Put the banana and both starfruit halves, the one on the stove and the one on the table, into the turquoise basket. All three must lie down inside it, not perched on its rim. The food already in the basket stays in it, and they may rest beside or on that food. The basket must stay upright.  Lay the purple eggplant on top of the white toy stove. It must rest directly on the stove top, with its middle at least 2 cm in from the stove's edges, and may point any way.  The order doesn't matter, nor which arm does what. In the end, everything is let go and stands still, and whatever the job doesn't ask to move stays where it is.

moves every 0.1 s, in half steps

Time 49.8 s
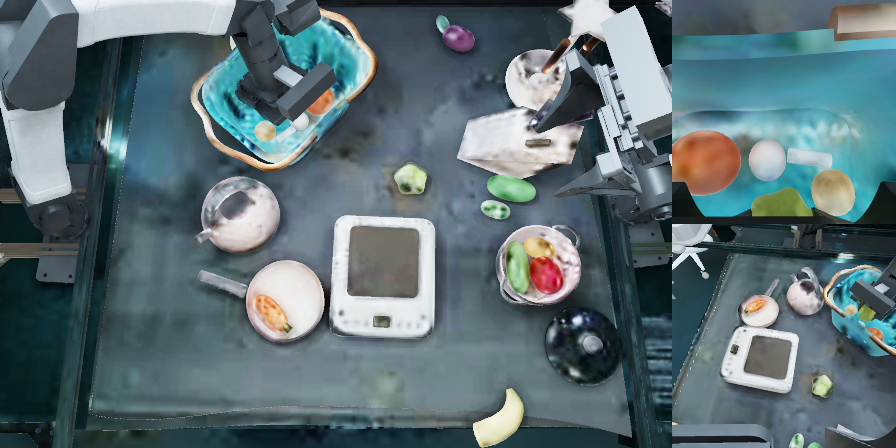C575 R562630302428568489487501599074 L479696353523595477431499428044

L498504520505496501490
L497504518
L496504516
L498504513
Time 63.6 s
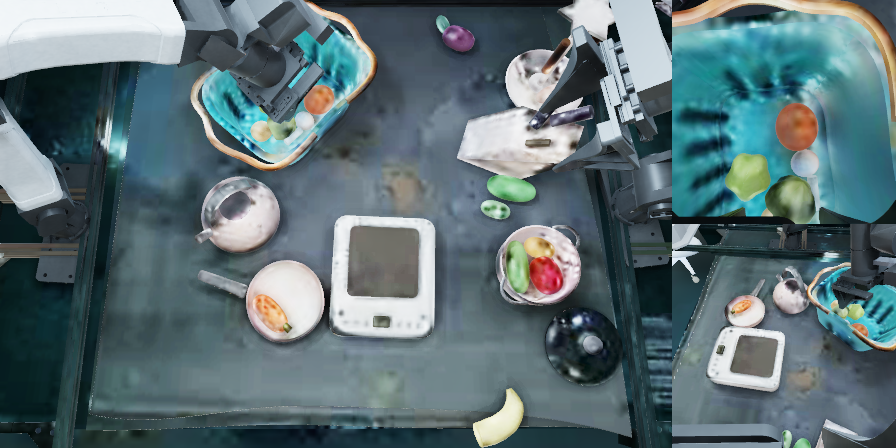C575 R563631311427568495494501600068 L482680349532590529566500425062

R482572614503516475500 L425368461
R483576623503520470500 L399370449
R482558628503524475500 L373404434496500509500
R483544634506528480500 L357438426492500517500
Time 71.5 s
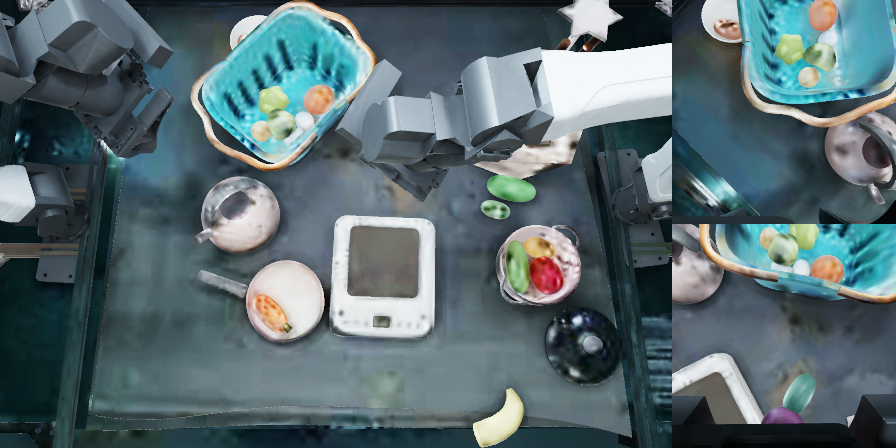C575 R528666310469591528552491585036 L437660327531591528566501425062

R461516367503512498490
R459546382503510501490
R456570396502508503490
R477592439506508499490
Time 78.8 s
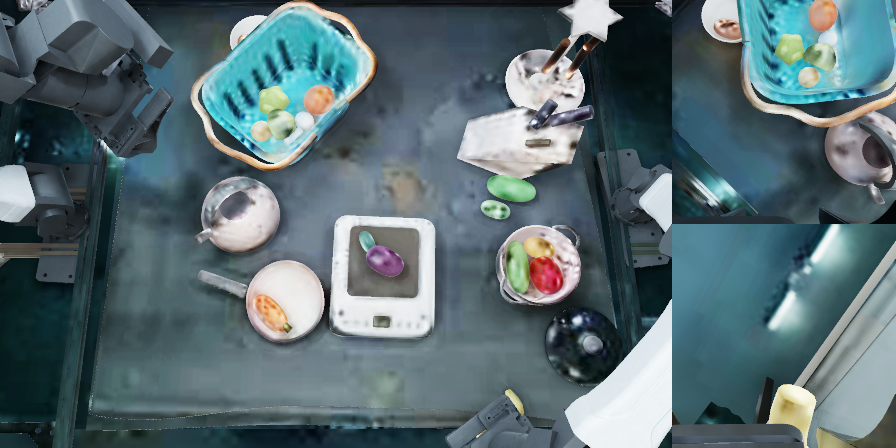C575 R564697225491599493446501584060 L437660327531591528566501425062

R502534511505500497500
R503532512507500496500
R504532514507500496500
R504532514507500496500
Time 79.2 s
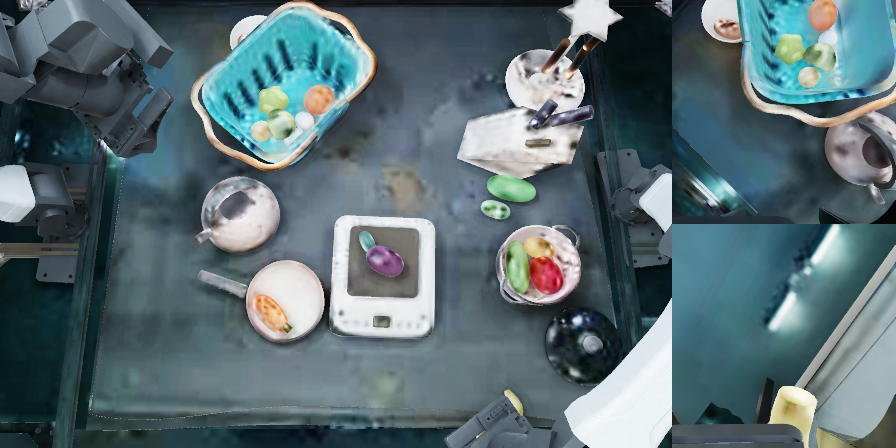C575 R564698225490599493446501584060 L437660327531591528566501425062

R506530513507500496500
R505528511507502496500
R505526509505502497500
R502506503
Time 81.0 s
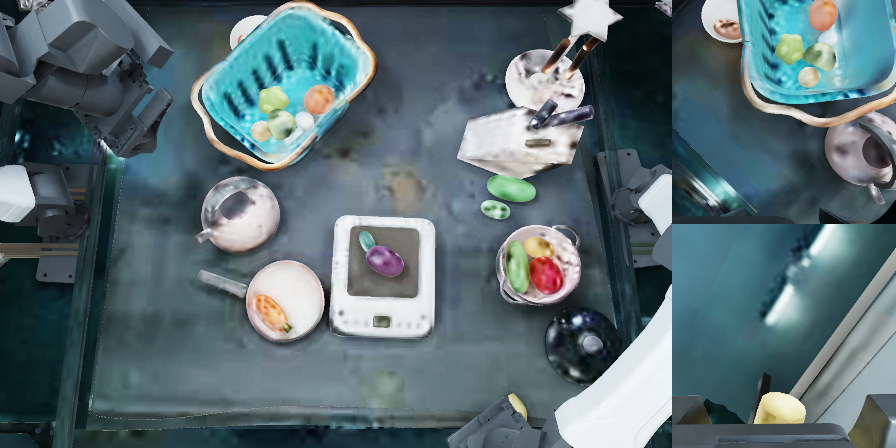C575 R564702226493600496446499584038 L437660327531591528566501425062

R500492500498500501462
R493448504496500505490
R489404509492500510490
R473368537491500512490
R457338564490502515490
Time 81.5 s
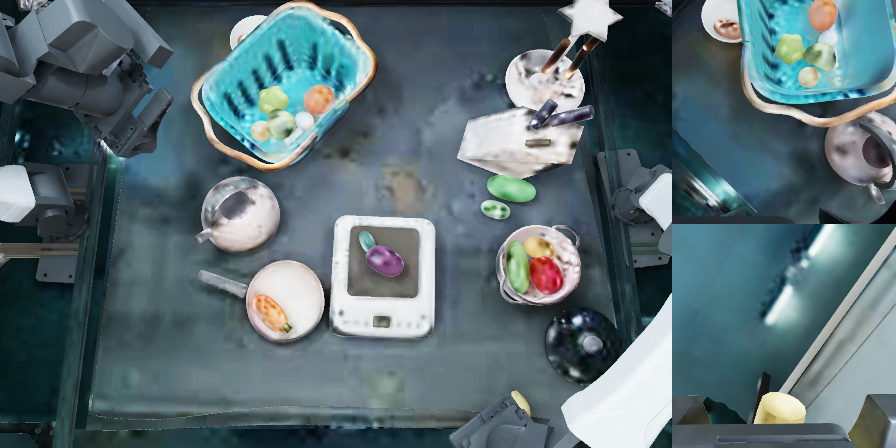C575 R563696228492600495446500584038 L437660327531591528566501425062

R441352599496506516490
R437380624500506516490
R430410636504506519490
R426432641505506520490
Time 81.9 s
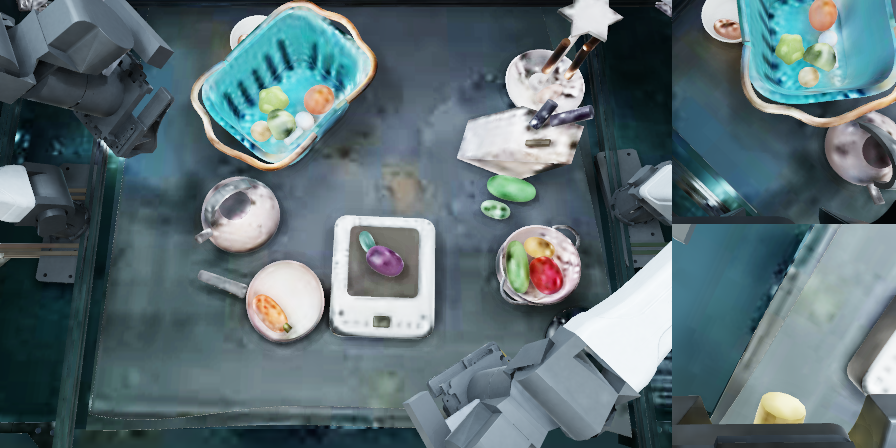C575 R552680245484598492453500588038 L437660327531591528566501425062

R425442642508506521490
R421442639506504522490
R417442637504504526490
R414440636503504528490
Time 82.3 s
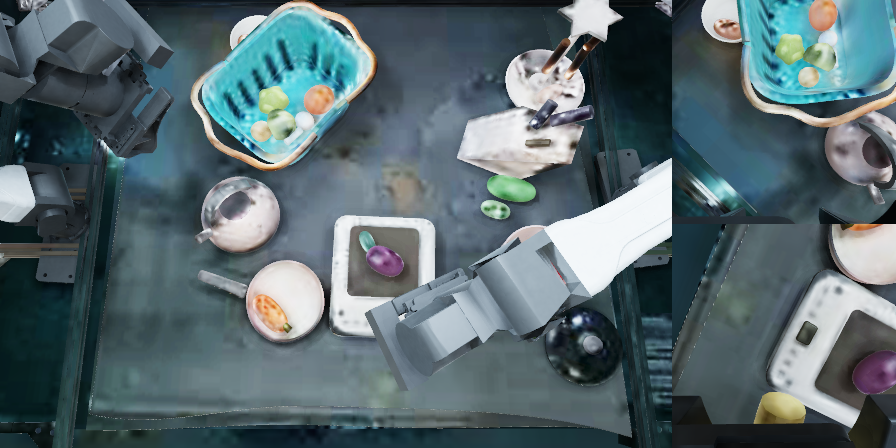C575 R540676268478597495459496591038 L437660327531591528566501425062

R406430634504504533490
R398418629501504537490
R397434628504504530490
R396446626504504526490
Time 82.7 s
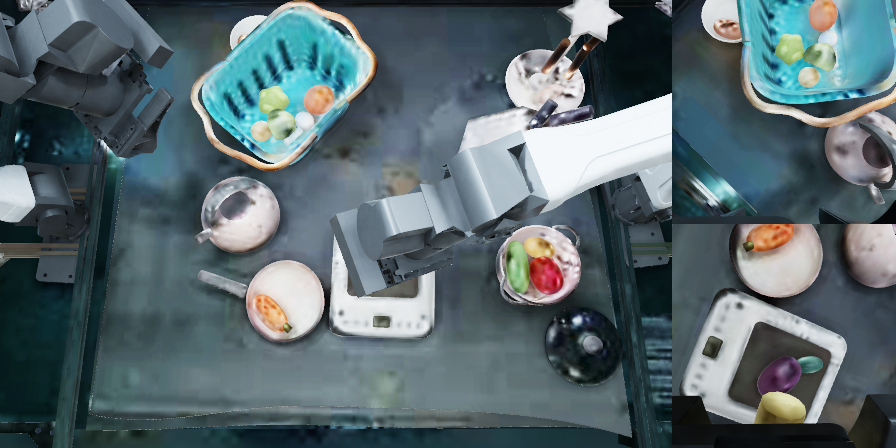C575 R527671291469595499467491594038 L437660327531591528566501425062

R402452625504504521490
R413464623504504514490
R416470624503504512490
R418466622501502513490
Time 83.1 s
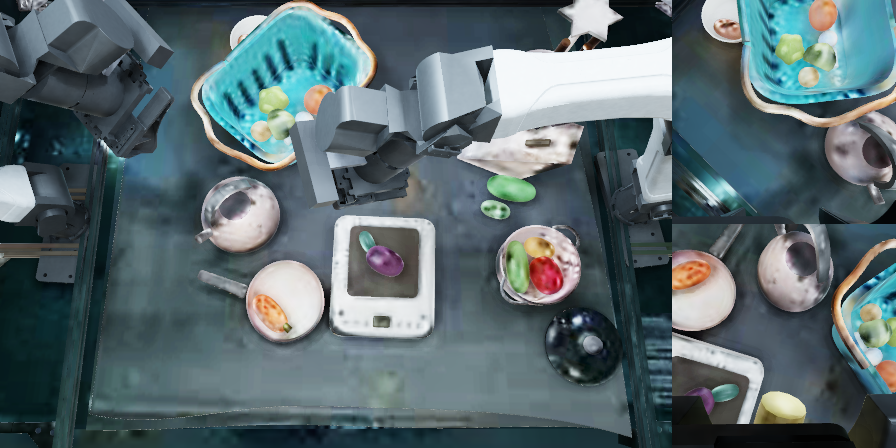C575 R513666313460592503476486596038 L437660327531591528566501425062

R419468621499504517490
R422472622499504517490
R419486621498506520490
R412494621497506525490
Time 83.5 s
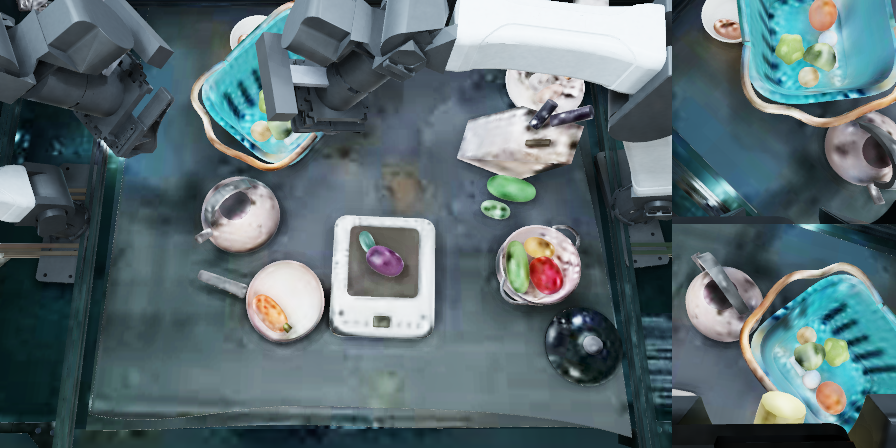C575 R500663335451587506485484598038 L437660327531591528566501425062

R414516617497506525490
R412526617496508528490
R413546604495506526490
R419560594496506524490
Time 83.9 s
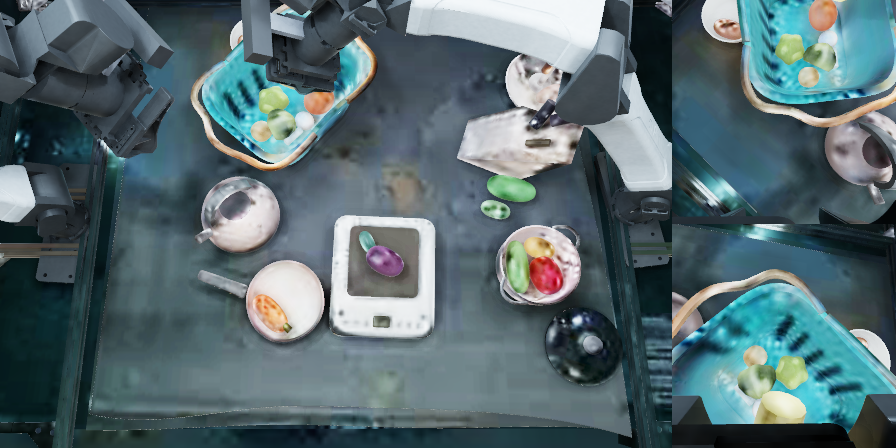C575 R490672354445583508494486599038 L437660327531591528566501425062

R437580566496504516490
R453594545495502510490
R464584526495500508490
R473578517497498507490
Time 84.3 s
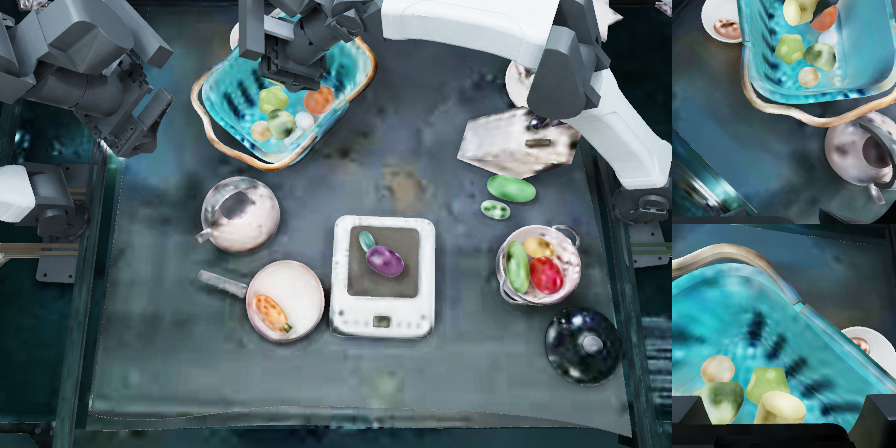C575 R485687362443582508497489599038 L437660327531591528566501425062

R481564507498498504490
R487552506497498502490
R488532507
R490518506
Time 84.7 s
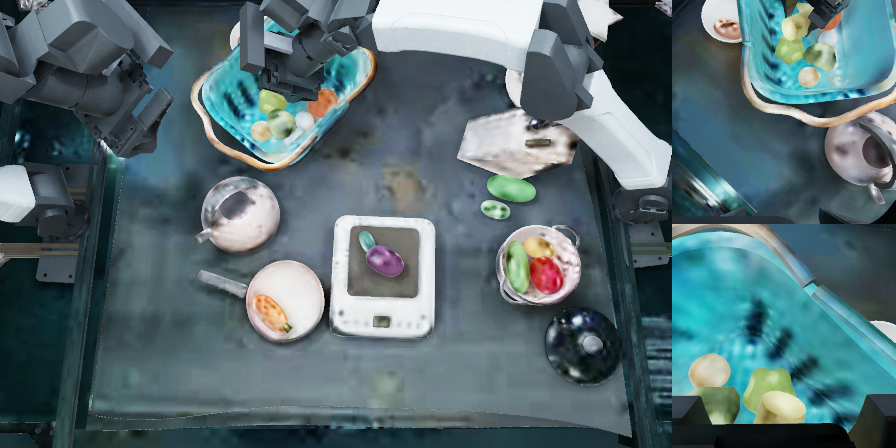C575 R484694362443582507497490599038 L437660327530591528566501425062

R492512507
R494510506
R496510505
R496510505
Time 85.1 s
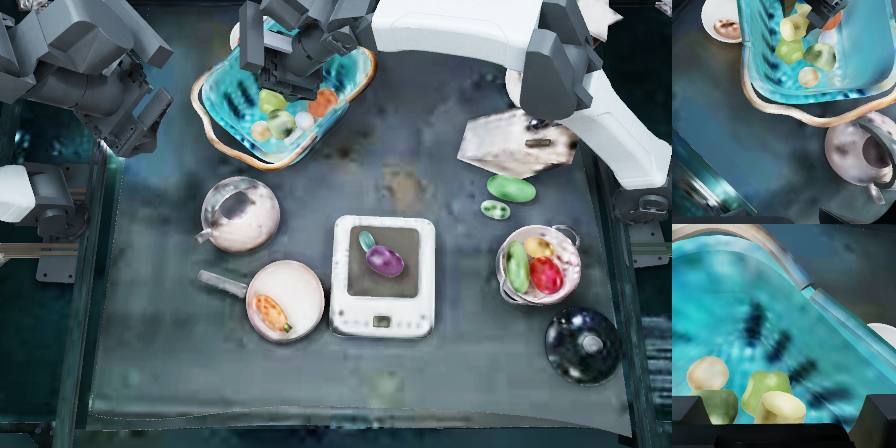C575 R484694362442582506497490599038 L437660327530591528566501425062

R498510504
R498508504
hold
R495494499
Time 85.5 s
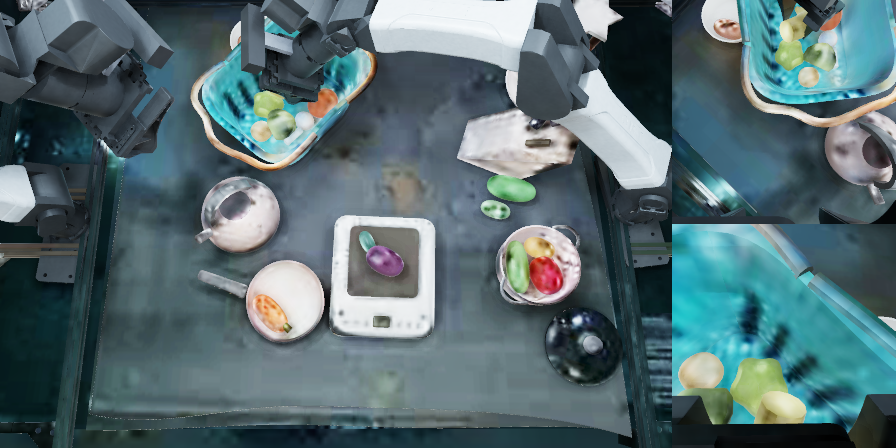C575 R484697363444582506497491600038 L437660327531591528566501425062

R495490499
R495488499
R495488499
R495488499502500503514
R496488500502500503512
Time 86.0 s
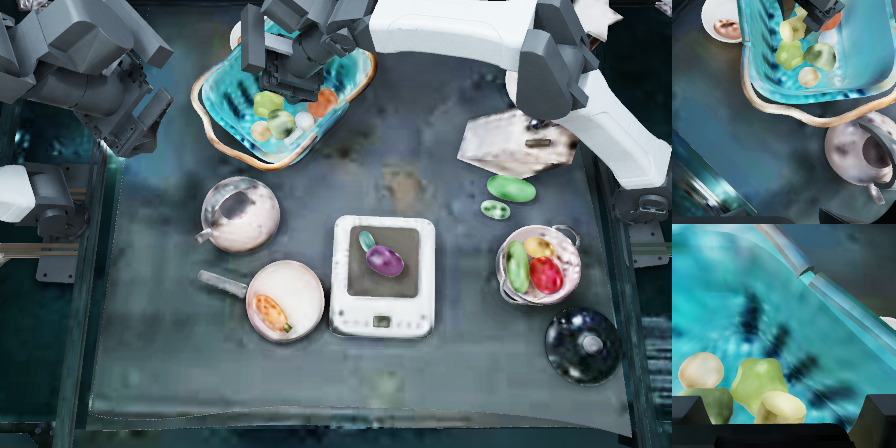C575 R484697363444582505497491600038 L437660327531591528566501425062

R497488502502500503511
R497490502
R498490501
R500492500
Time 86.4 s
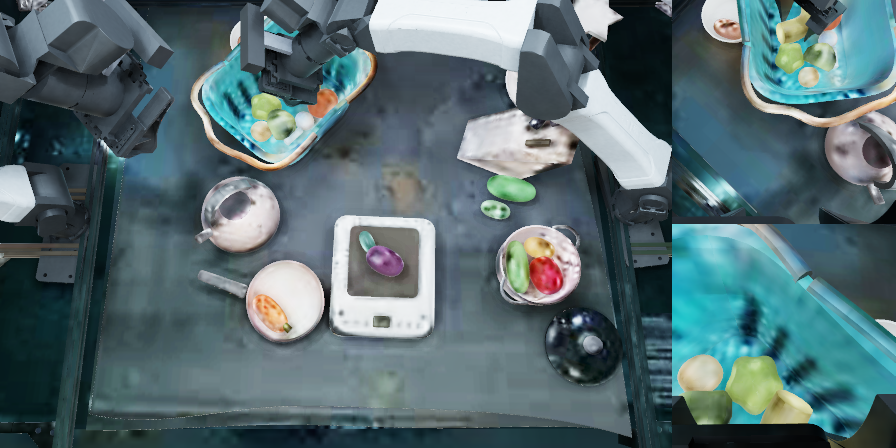C575 R484697363443582506497491600049 L437660327530591528566501425062

R501492502
R501492502
R503494501
R506438499502500503500
R511380495501502506500
R527370491499502503500
R540370485498502501500
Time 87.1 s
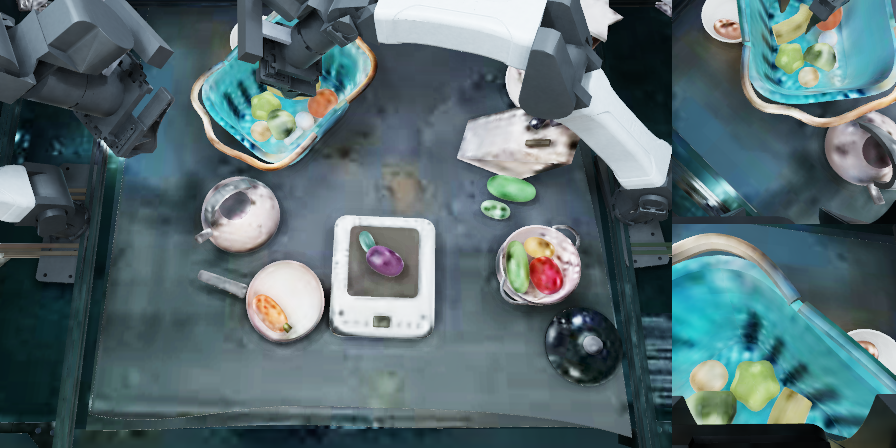C575 R484687363441580506497490599049 L437660327530591528566501425062

R559374478497502499500
R572386473498502497500
R584400468496502493500
R591410466495502489500
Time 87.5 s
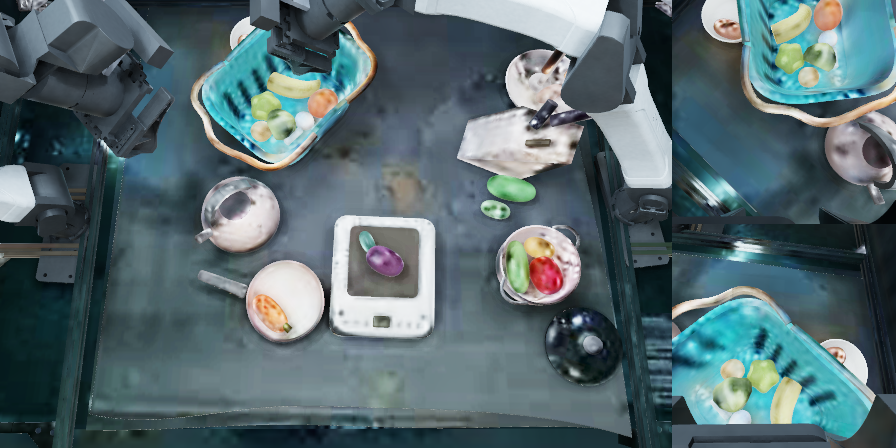C575 R490666360437577508498487599049 L437660327530591528566501425062

R572418473498500492500
R553424480500500496500
R536492485496500486500
R523546491493500481500
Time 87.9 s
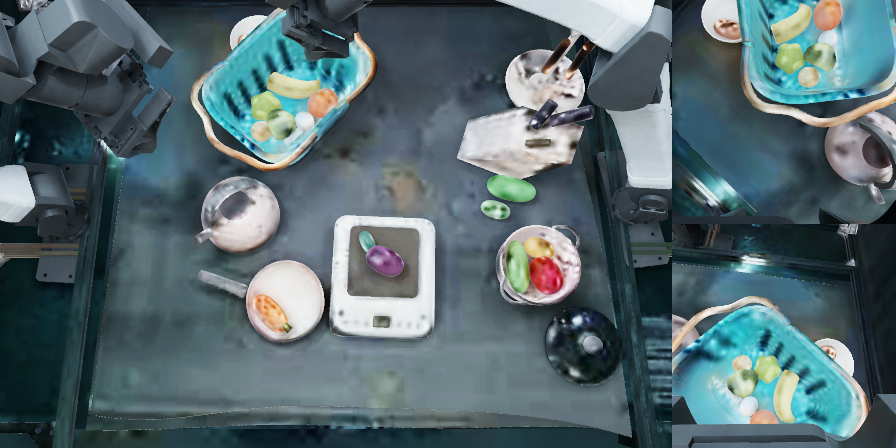C575 R495656359436576509498487599049 L437660327530591528566501425062

R522556494493500481500
R520554495493500481500
R519552493493500481500
R517550494494500483500
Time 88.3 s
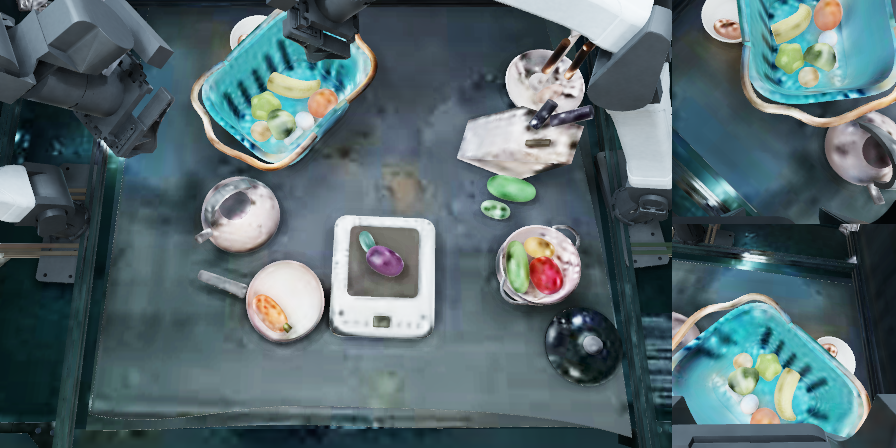C575 R495657358436577508497487599049 L437660327530591528566501425062

R517550494494500483500
R517550494494502483500
R516548495494502483500
R514542496493502485500
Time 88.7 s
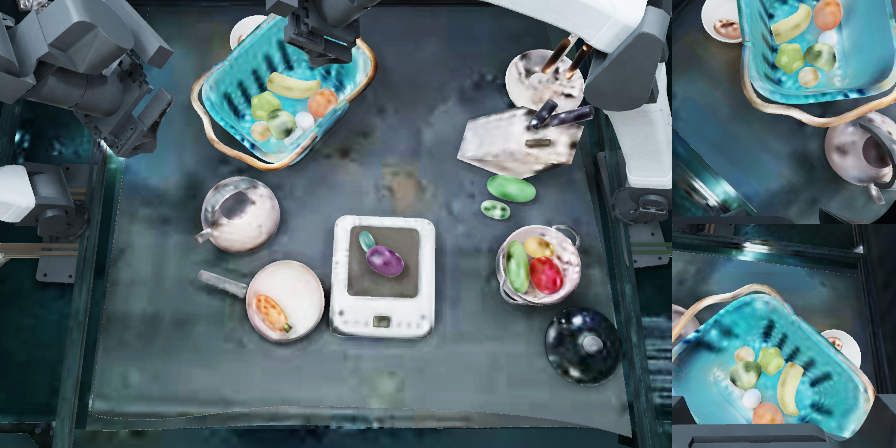C575 R496661358440580507497489599049 L437660327531591528566501425062

R511526498497502490500
R504506500
R500492500
R498488504
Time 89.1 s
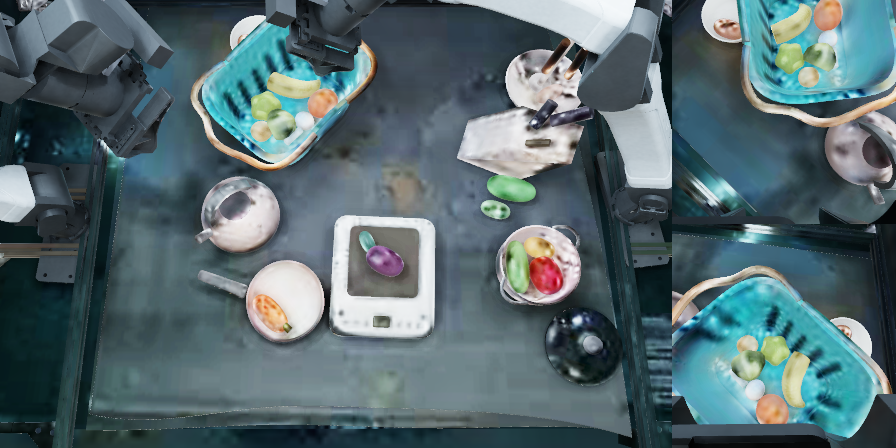C575 R498664357444582505496491600049 L437660327531591528566501425062

R498488504
R497488502
R496488500
R497488502
R497488502
R497488502
R497488502
R497488502
R497490502
R497490502
R497490502
R497490502
R496490500
R498490501
R498490501
R500492500
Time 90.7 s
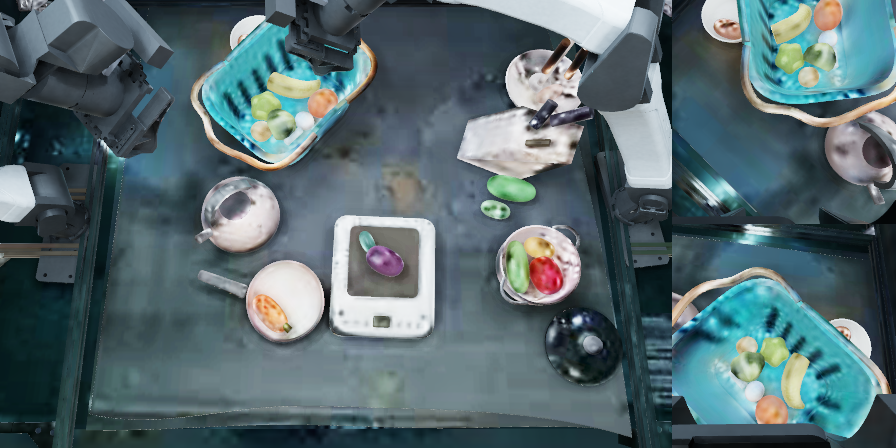C575 R497664358443582506496491599049 L437660327531591528566501425062

R500492500
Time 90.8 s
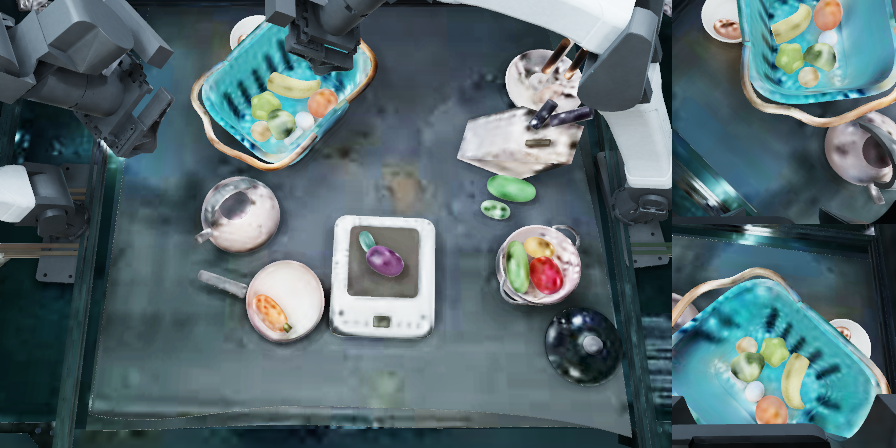C575 R497664358443582506496491599049 L437660327531591528566501425062

done
